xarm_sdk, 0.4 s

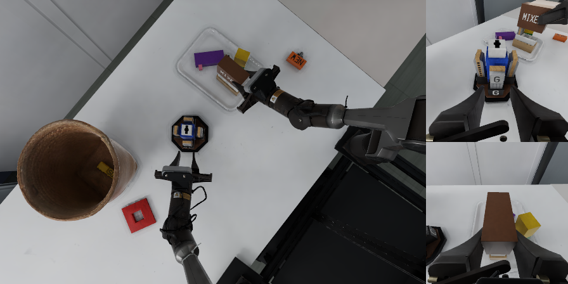R 426 -200 131, 86 -2 -51, -3 -100 0, 41. L 410 80 97, 51 -70 -50, -81 -59 0, 42. Camera 335 44 938, 5 -6 -100, -77 -64 0
right.set_servo_cartesian([426.3, -200.5, 130.9, -179.4, -59.2, -2.2])
right.set_gripper_position(347)
left.set_servo_cartesian([410.3, 79.9, 97.2, 179.6, -59.9, -53.8])
left.set_gripper_position(360)

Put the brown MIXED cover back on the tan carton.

right.set_servo_cartesian([427.1, -200.5, 112.9, -179.8, -59.4, -1.7])
right.set_gripper_position(0)
left.set_servo_cartesian([410.1, 79.8, 97.0, 179.7, -59.9, -54.0])
left.set_gripper_position(361)
